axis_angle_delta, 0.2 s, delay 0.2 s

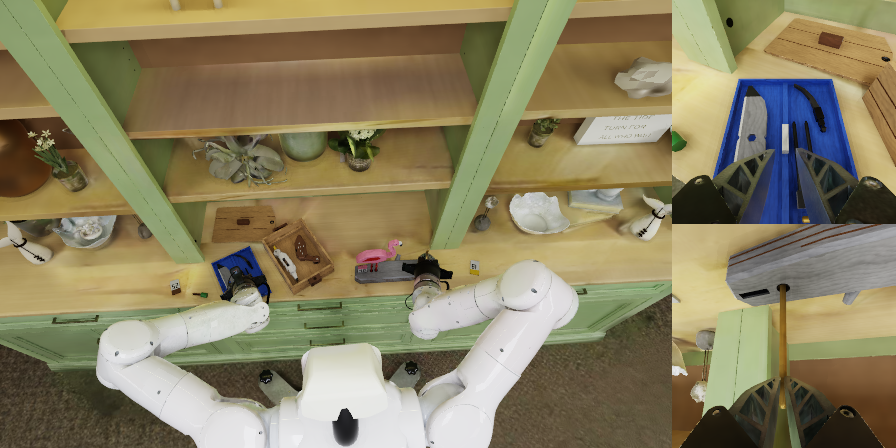R 501 -299 141, 83 -24 -50, 28 96 1, 6. L 496 307 58, 65 29 -70, 41 -91 0, 18. Camera -85 4 1265, 54 -2 -84, -7 -100 -2

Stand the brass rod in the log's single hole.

right position: 0.1 0.1 -0.8; rotation: 0.97 0.24 -0.04 0.1; gripper: 0.0
left gripper: 1.9
